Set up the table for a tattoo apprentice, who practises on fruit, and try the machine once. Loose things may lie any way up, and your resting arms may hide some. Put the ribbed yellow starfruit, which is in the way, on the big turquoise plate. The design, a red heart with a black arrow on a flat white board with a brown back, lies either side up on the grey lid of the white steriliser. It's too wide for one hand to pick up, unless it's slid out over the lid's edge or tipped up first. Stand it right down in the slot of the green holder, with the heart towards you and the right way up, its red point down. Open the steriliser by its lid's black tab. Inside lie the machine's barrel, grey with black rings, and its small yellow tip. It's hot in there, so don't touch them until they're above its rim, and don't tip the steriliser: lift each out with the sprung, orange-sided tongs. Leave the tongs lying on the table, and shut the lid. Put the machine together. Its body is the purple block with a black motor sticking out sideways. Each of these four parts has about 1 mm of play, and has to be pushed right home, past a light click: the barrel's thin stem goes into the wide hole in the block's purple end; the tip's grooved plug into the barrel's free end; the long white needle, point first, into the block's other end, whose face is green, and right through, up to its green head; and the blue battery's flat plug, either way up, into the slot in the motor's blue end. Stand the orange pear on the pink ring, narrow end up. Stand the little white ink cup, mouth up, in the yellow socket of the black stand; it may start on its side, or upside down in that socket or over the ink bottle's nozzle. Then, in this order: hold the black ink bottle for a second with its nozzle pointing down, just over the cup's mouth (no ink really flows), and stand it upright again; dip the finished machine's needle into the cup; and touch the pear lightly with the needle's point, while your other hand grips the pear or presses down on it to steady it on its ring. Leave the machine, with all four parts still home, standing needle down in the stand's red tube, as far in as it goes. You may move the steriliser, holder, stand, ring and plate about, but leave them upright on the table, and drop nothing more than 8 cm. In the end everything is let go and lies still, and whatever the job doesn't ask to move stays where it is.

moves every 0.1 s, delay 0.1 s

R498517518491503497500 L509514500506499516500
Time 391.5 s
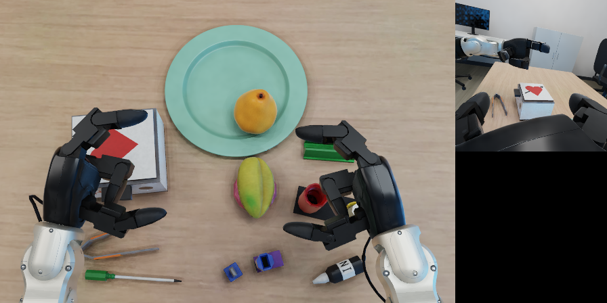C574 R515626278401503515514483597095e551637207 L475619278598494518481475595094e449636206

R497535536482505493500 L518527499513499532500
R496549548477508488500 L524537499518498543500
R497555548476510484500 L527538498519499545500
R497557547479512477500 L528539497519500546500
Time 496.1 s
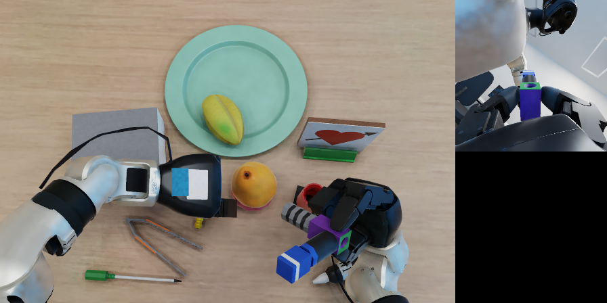C574 R525624259430442458507436576023e551637217 L488669273502600503597498477035e445613248

hold
hold
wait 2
L499510501
L499520501
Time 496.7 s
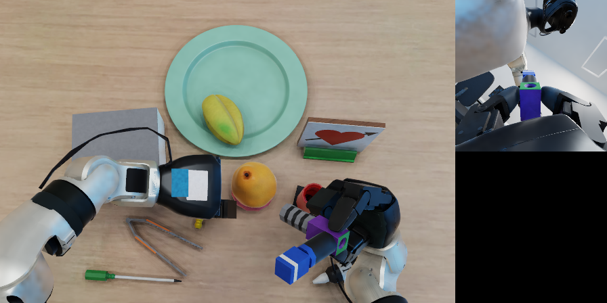C574 R525625258430442458507436577023e551637217 L488669273502600503597498476035e445613248

L499524502
L497523502
L496517501
L496513501
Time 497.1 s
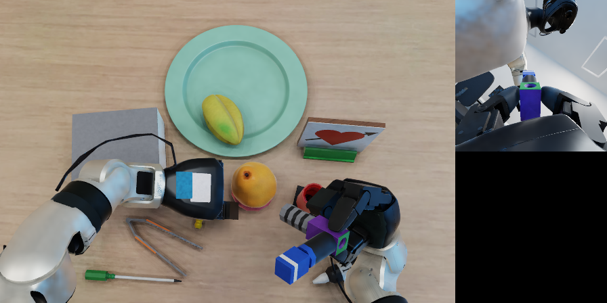C574 R525625258430442458507436577023e551637217 L488676274503600503597498476035e450616249

L497508500500499500487
L498506499500499500487
L499503499500499500470
L499503499499500501475
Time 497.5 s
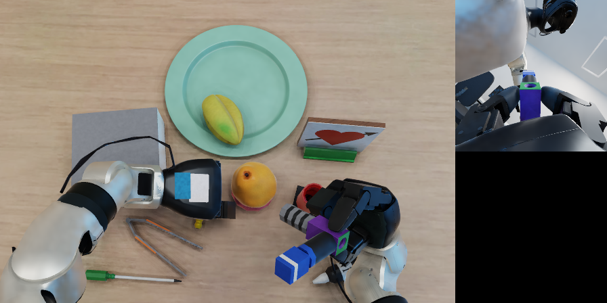C574 R525625258430442458507436577023e551637217 L487678274503600503597498477022e452617249

L500502499499500501486
L499502499500500501488
L500502498500500501488
L500502498500500500488
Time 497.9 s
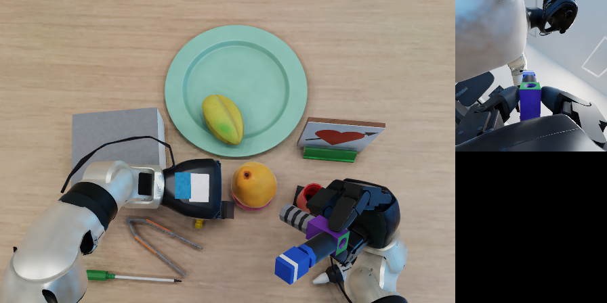C574 R525625258430442458507436577023e551637217 L487679274503600503597498477015e452617249

L499496499
L499490499
L501479498
L504468500
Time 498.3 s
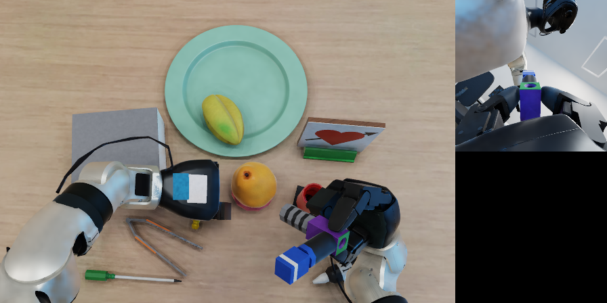C574 R525625258430442458507436577023e551637217 L486678274501600503597500477015e451617249

L506475499
L508486499
L506493502
L503495503
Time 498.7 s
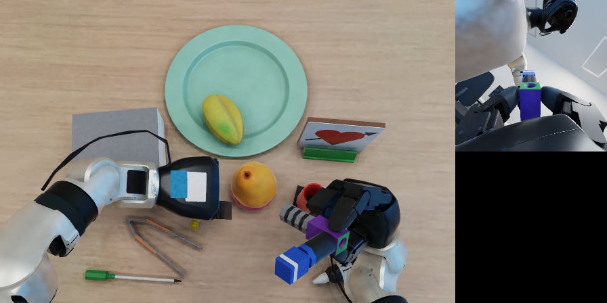C574 R525625258430442458507436577023e551637217 L487671273501600502597500477015e445614248

L503495503
L503495503
L502496503
L501498502
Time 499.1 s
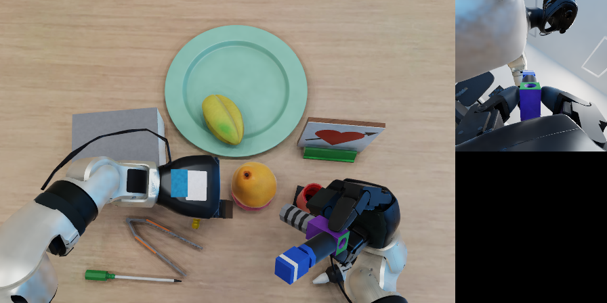C574 R525625258430442458507436577023e551637217 L487671273502600502597499477015e445614248

hold
hold
hold
hold
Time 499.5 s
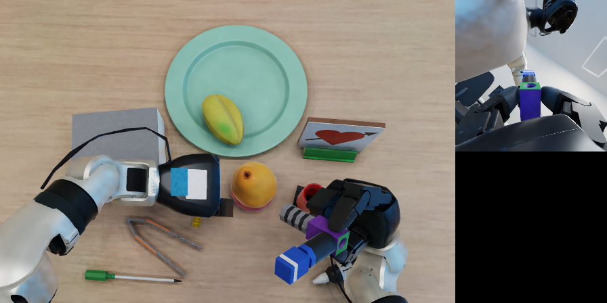C574 R525625258430442458507436577023e551637217 L487670274503600503597498477015e445614248

L507490500497486492490
L514480500493473483490
L521471501491464475490
L524468503492462474490
L524467504492461474490
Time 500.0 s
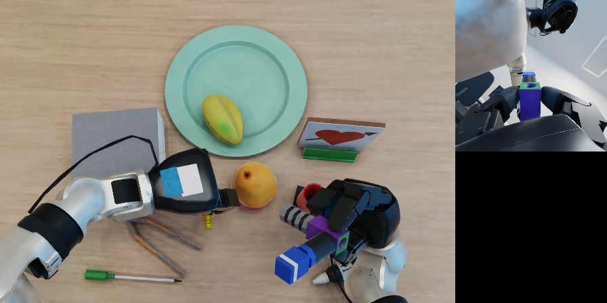C574 R525625258430442458507436577023e551637217 L490666273517599498598483504015e440616242

L523466505492461474490
L521466505492461474490
L520467504492461475490
L519468503492461476490
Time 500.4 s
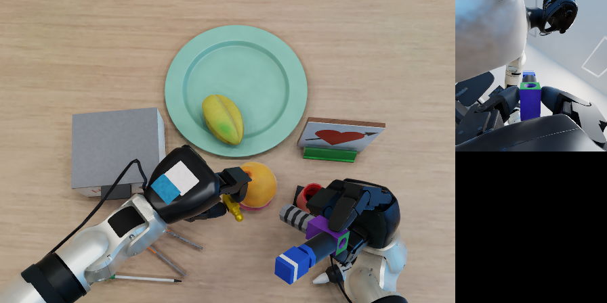C574 R525625258430442458507436577023e551637217 L499655274550586504571457556015e437624229

L518469503492461476490
L517473499494469482490
L517476494497478489490
L510486494499489496490
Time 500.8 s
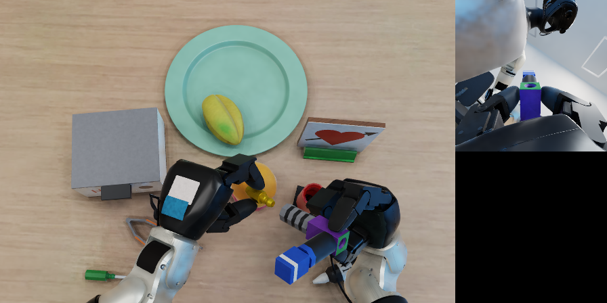C574 R525625258430442458507436577023e551637217 L506644275567571520528451582015e445633221

L504495493500496499490
L501500495
L502500494
L502499495
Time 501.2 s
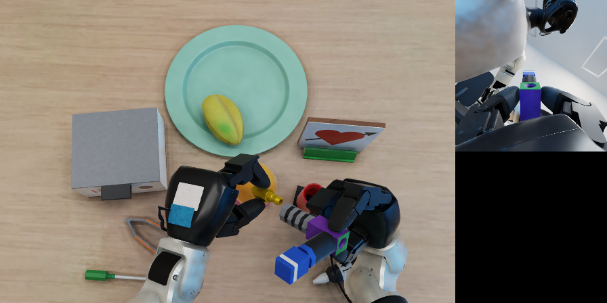C574 R525625258430442458507436577023e551637217 L507642274567570524521451585015e448635220

L503499495
L502499496
L501500497
hold
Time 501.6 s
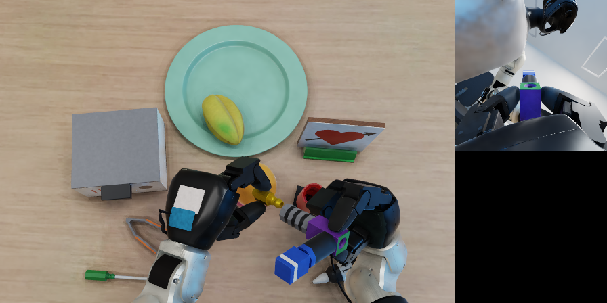C574 R525625258430442458507436577023e551637217 L507642273567570524521450584015e448635220

hold
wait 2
L501498498502501502490
L501496496503503504490
L502495495503502504490
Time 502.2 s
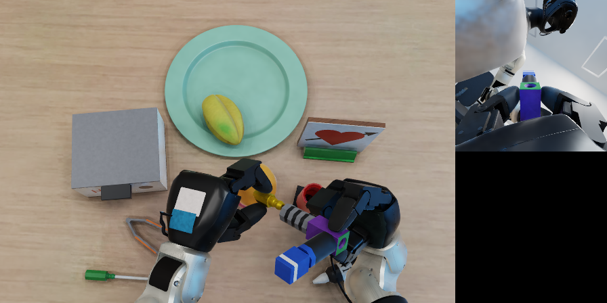C574 R525625258430442458507436577023e551637217 L508642272567570525522450583015e448635219

L504495496502501502490
L504496498
L505496498
L505496497
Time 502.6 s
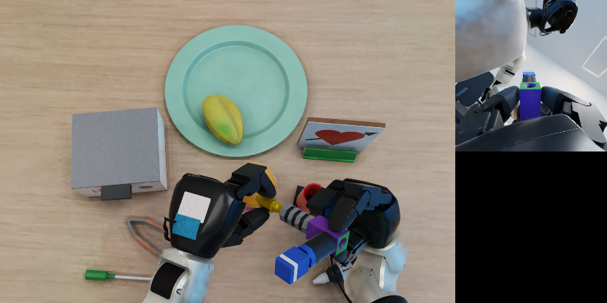C574 R525625258430442458507436577023e551637217 L508640271565571525525448582015e448635220

L505496497
L505496497
L506495497
L505496497
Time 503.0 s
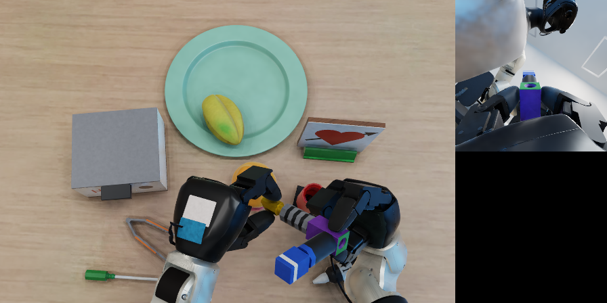C574 R525625258430442458507436577023e551637217 L510639270565571525525448582015e449635220

L507495496
L507495496
L507495496
L505497497
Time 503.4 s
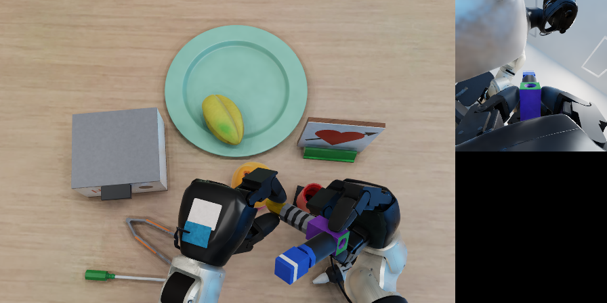C574 R525625258430442458507436577023e551637217 L511638269565572526524448582015e451636221

L505497497
L505497498
L505497498
L505497498
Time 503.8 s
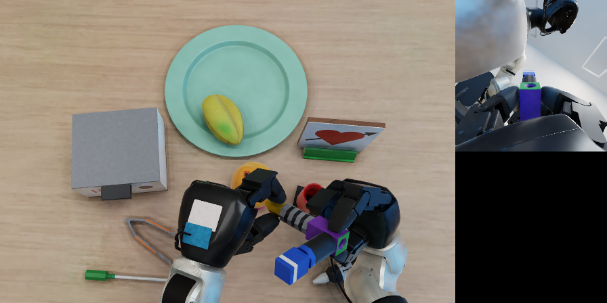C574 R525625258430442458506436577023e551637217 L511638269564572527524449583015e451636221

L505497498
L504497498
L504497498
L503497499
L503497499
L503497499
L502498500500502499525
L500499501500501499525
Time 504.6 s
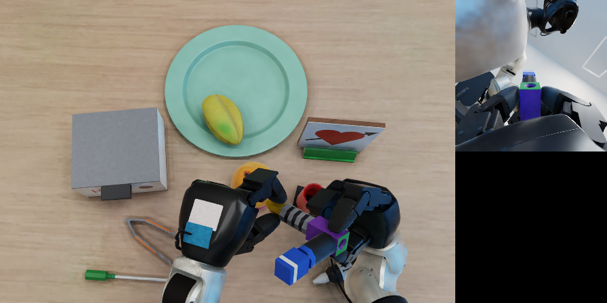C574 R525625258430442457506436576023e551637217 L511638269564572526524449583015e452636221

L501499500500502499520
L496503502499498501513
L478497502498496503510
L463490500497496504508
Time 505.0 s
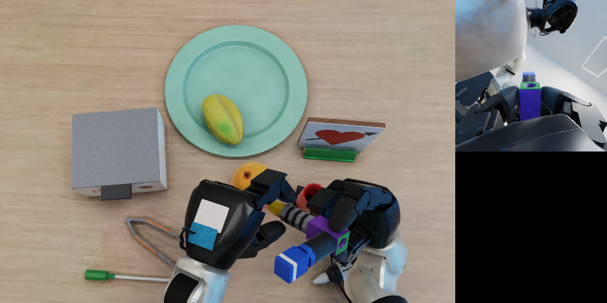C574 R525625258430442458507436577023e551637217 L514636267567570524527447581028e452636221

L442496503491494508506
L431506506485492511506
R492504500490489491490 L425516504481490512505
R483508499481478483490 L426520501482490510500
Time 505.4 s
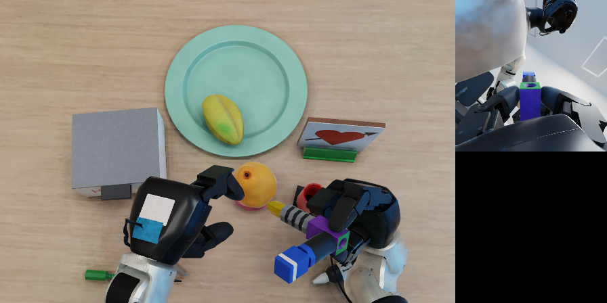C574 R525625259430442458505437578023e553637217 L495637268558580517529461587030e438629217

R476511497474470477490 L431526493485489506500
R473511497472468477490 L433531488488489504500
R473512497472468477490 L436535483491489502500
R473511498472468477490 L437536481493490502500e495477464
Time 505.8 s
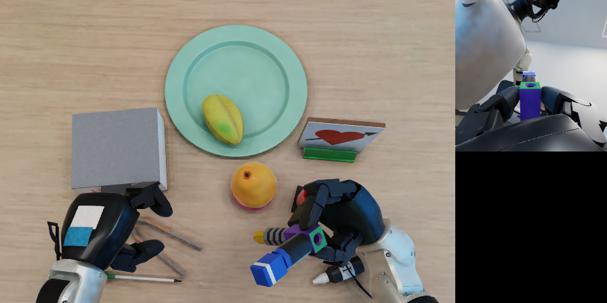C574 R517630259431446451464467587023e562633218 L472648263550586505522482596030e428619204

R475511498472469476490 L437538479493490502500e499483473
R476512497471469476490 L436538478492490502500
R476512498470470476490 L435540475491490502500
R477513498470470476490 L434541473490489502500
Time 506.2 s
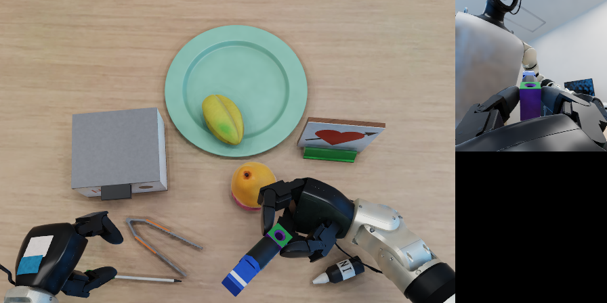C574 R506635258437447443428510569023e566627227 L453662255550586501514491599030e427613194

R479513499470471475490 L452527481493491503500
R479513500469472475490 L471513490496494503500
R488508500479483484490 L485503497498496503500
R498505501490494492490 L486502498498496503500
